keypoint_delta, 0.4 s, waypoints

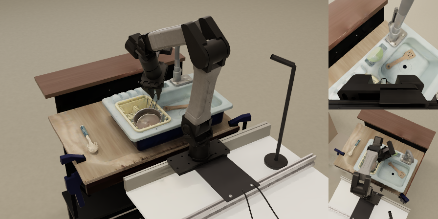R -33 803 1248, 17 87 46, 96 -3 -29, 17. Camera 911, 0 57 82, 100 0 0

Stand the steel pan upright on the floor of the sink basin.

R514438513512507480478511483
